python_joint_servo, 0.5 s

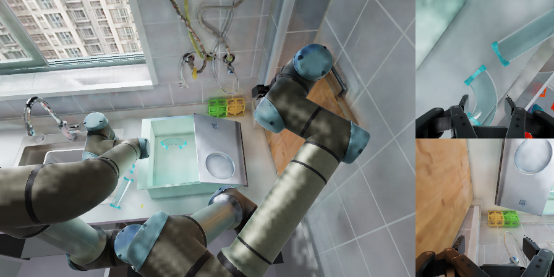R joints 45 -127 110 -95 -70 -40, 376 -267 637, 49 1 -87, 0 100 1, 88. L joints 90 -86 134 -138 -90 -35, 393 341 246, -1 0 -100, -57 82 0, 58. Camera -171 -22 1266, 54 -3 -84, -9 -100 -2
right.servo_j([0.785, -2.215, 1.919, -1.659, -1.217, -0.695])
right.gripper.move(0.088)
left.servo_j([1.566, -1.501, 2.331, -2.406, -1.576, -0.603])
left.gripper.move(0.058)

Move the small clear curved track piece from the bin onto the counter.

left.servo_j([1.440, -1.768, 2.205, -2.089, -1.593, -0.947])
left.gripper.move(0.020)
